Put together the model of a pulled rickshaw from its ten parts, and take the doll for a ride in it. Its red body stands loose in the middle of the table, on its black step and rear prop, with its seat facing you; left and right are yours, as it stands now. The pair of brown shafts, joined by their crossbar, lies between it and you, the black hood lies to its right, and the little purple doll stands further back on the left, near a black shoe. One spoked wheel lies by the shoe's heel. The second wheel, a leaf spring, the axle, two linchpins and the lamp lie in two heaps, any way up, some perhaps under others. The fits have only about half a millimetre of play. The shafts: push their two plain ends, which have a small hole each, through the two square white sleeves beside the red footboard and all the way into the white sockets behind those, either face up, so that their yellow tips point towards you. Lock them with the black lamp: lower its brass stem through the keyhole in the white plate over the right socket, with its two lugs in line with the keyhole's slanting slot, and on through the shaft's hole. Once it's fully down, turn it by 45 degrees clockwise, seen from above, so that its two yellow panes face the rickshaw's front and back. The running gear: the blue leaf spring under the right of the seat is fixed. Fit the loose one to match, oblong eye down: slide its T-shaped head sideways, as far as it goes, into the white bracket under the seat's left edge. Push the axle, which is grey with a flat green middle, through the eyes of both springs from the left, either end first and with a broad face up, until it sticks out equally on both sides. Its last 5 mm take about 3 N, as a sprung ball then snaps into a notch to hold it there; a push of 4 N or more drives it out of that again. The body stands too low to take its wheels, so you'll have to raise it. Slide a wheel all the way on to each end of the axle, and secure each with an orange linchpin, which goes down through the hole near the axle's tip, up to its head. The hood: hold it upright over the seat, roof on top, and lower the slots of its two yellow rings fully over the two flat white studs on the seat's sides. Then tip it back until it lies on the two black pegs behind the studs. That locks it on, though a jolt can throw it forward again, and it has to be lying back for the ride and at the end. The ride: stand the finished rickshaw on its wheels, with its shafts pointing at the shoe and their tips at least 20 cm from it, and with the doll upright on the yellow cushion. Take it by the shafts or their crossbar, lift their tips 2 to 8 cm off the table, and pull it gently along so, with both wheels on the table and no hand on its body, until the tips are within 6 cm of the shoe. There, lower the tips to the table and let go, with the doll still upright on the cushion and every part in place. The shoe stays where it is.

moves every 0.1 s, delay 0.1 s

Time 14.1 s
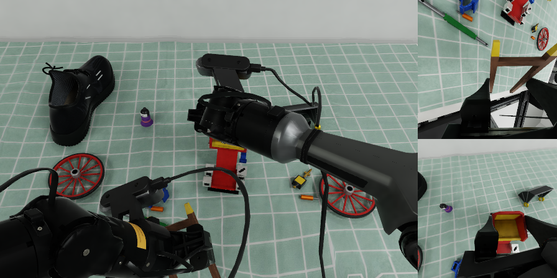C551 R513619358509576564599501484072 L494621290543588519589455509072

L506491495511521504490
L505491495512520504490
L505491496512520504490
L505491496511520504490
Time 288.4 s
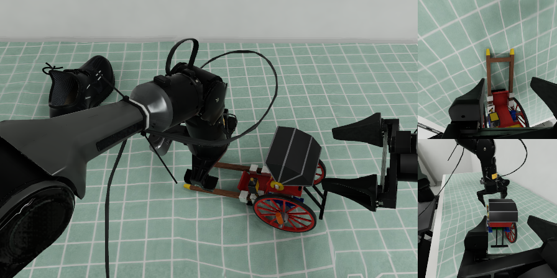C551 R547600323415540535537499593093 L505630338514598515532482593090

L505521499
L505518499
L505516499500500499500
L504514499
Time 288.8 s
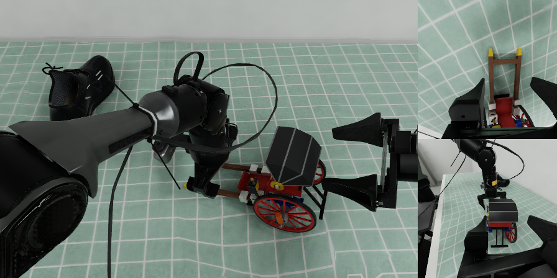C551 R547600323415540535537499593093 L506635338513598513532483593090

L503510499
L503509500
L503510500
L503511500
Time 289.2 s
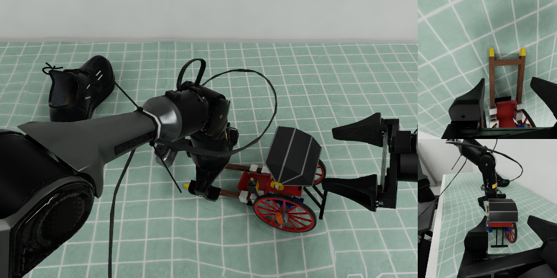C551 R547600323415540535537499593093 L507639338514598513531483594090

L503512500
L503509499
L502507499
L502504498
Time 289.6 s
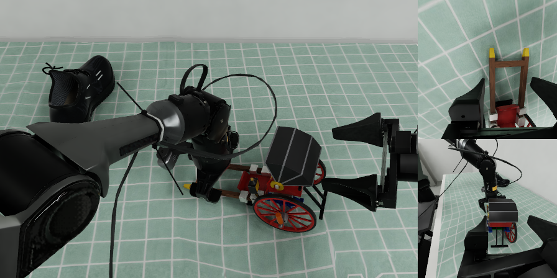C551 R547600323415540535537499593093 L507641339514598513531483593090

L501503498
L501503498
L501503499
L502502499
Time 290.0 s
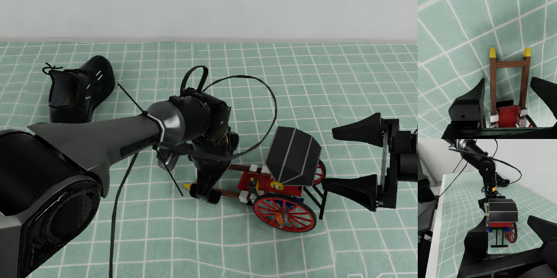C551 R547600323415540535537499593093 L507642338514598513531483593090

hold
hold
hold
L500501500500500500495
